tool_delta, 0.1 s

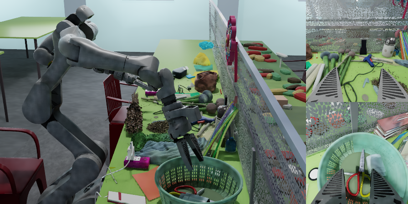R 158 667 1169, 38 87 -30, -54 -5 -84, 79. L -4 637 2026, 93 36 -12, -13 1 -99, 119. Camera 827, 0 34 94, 100 0 0

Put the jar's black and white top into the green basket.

R506434479501500501501 L500500500500500500499
